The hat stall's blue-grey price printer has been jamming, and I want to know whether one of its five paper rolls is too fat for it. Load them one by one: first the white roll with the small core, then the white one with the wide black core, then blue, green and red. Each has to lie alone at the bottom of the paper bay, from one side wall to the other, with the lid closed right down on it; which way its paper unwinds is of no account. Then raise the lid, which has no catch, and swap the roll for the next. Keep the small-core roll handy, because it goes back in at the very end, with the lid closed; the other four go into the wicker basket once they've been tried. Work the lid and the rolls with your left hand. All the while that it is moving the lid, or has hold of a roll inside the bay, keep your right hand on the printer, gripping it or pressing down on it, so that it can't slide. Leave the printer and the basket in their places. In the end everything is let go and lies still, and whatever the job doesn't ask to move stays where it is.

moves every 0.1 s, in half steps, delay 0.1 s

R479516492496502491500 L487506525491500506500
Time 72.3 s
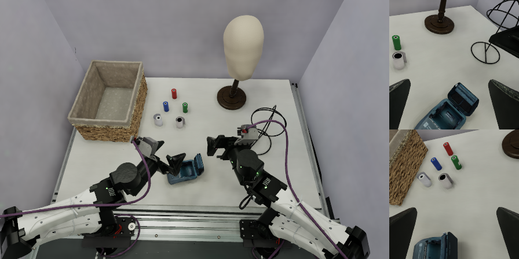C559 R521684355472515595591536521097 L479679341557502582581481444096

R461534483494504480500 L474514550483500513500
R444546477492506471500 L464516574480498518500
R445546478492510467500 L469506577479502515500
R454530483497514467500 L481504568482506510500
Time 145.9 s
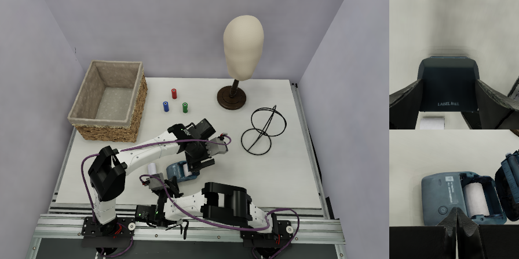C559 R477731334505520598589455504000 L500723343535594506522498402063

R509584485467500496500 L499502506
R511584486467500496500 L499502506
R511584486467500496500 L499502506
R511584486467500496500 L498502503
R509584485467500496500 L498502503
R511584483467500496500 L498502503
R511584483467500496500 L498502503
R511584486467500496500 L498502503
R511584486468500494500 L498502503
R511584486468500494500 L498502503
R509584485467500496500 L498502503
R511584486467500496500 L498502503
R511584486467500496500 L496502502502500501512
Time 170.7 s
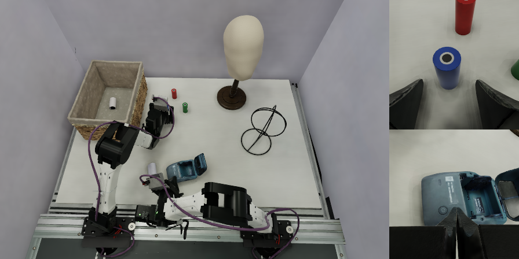C559 R477731334505520598589455504000 L462741426518522596598501481064

R509584485467500496500 L506492525
R511584483466500493500 L505492519
R509584485466500493500 L502492515
R511584486466500493500 L502492513
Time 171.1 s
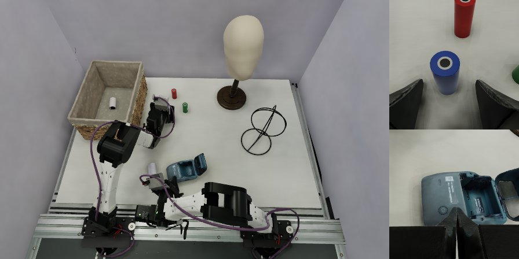C559 R477731334505520598589455504000 L462741428518520596598501481064

R509584485467500496500 L502492513
R509584485467500496500 L502492513
R509584485465500495500 L502492513
R511584486466500493500 L499494509
R511584486465500495500 L500496504
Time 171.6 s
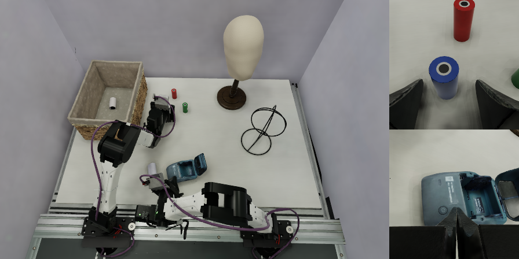C559 R477731334505520598589455504000 L463740429518518597598500481064

R509584485465500495500
R511584483465500495500 L497504498
R511584483466500493500 L498504499
R511584483466500493500
R509584485467500496500
R509584485467500496500
R509584485467500496500
R511584486466500493500
R511584486466500493500 L498502499497500501460
R511584486465500495500 L498502499499500502460
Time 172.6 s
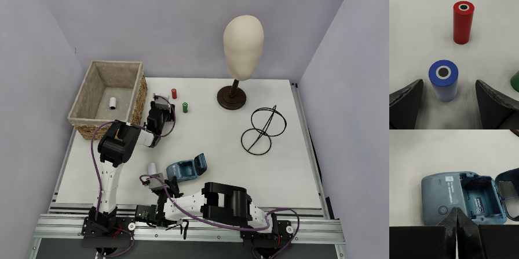C559 R477731334505520598589455504000 L463740429518519597598501481059

R511584483465500495500 L498500499500500500460
R511584483466500493500 L500498500500500500483
R511584483466500493500 L500498500500500500485
R509584485467500496500 L499498502500500500485
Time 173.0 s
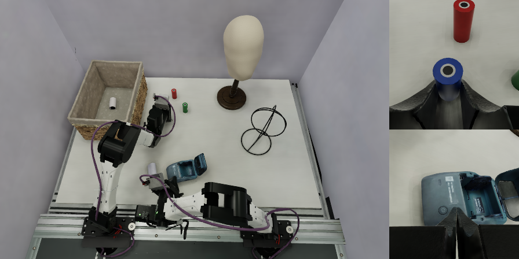C559 R477731334505520598589455504000 L463740429518519596598501481026

R509584485467500496500 L500498500500500500485
R509584485467500496500 L500458500
R511584486466500493500 L500420500
R511584486466500493500 L503408488488500497490
R511584486467500496500 L508398476478498494490
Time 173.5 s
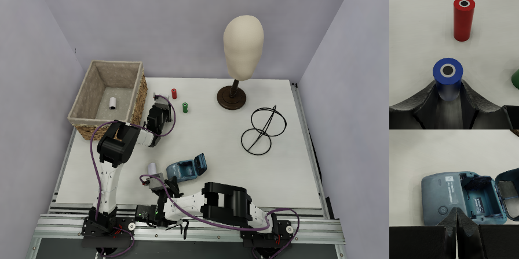C559 R477731334505520598589455504000 L463739428518524595598502481026

R511584483466500493500 L517404454470498488490
R511584486466500493500 L528424432462498489490
R511584486465500495500 L530456413458498488490
R509584485467500496500 L536478400454498490490
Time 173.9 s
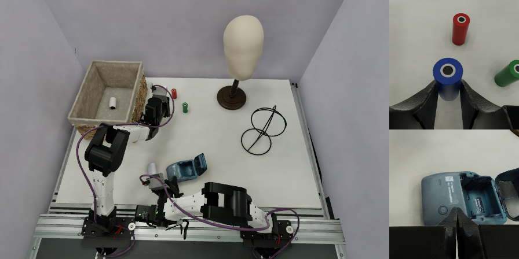C559 R477731334505520598589455504000 L463728423517534592598496483026

R511584483466500493500 L534484396456496492490
R509584485465500495500 L526484396456494492490
R511584486465500495500 L523476399459494491490
R509584485467500496500 L520470402461492490490
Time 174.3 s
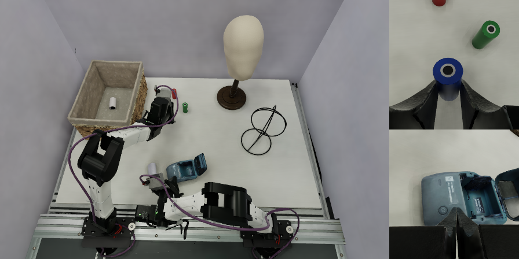C559 R477731334505520598589455504000 L469728407519556580598489485026

R511584483466500493500 L522466403461492490490
R511584483466500493500 L526466401460494489490
R511584486465500495500 L526468396457494490490
R509584485467500496500 L526470394454496488490
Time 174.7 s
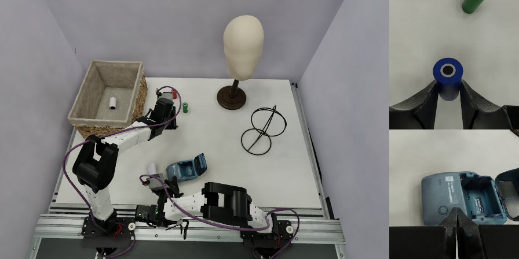C559 R477731334505520598589455504000 L473726395519570569598484490026

R509584485467500496500 L525470391454496488490
R511584483465500495500 L524470388452496489490
R511584486466500493500 L524468385452494489490
R511584486466500493500 L525466384454496490490
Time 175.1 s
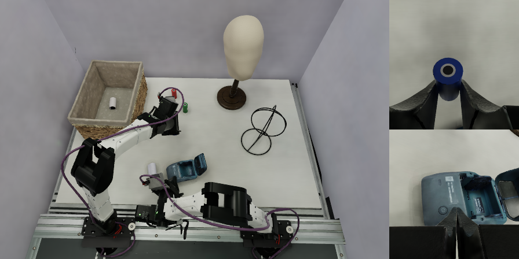C559 R477731334505520598589455504000 L476725383520582554598479496026

R511584486466500493500 L525464384454494490490
R509584485465500495500 L522462384457494490490
R509584485465500495500 L522460384457494490490
R511584483465500495500 L522458384459494491490
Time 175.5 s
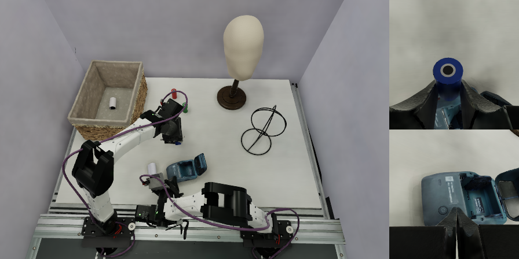C559 R477731334505520598589455504000 L481723367522591535597476503026

R511584483466500493500 L522458384459496491490
R511584483466500493500 L524458385459496491490
R509584485467500496500 L522462384454494490490
R509584485467500496500 L524466385451494491490
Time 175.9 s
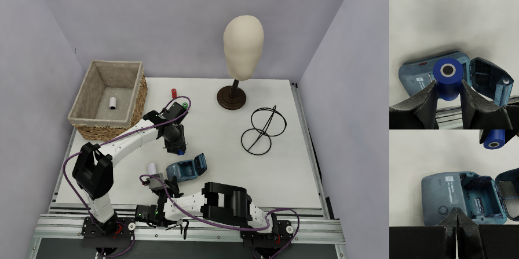C559 R477731334505520598589455504000 L485720354524596517596474509026

R509584485467500496500 L517468412462494493490
R511584486465500495500 L515486430464494494490
R511584486465500495500 L515502441461496495490
R511584486466500493500 L516520456469496497490
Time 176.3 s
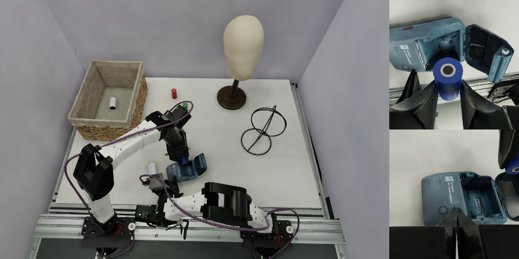C559 R477731334505520598589455504000 L487718345527596504595473515026

R511584483466500493500 L517534466475498499490
R511584483465500495500 L511538474483500501490
R509584485465500495500 L510534480488500500490
R509584485467500496500 L508534479490500501490
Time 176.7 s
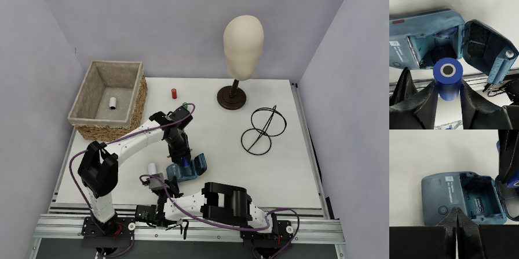C559 R477731334505520598589455504000 L490721344528596497594473519026

R509584485467500496500 L505536477490500501490
R511584483465500495500 L503536476489500503490
R511584486466500493500 L502534478489500503490
R511584486466500493500 L504534479491502504490
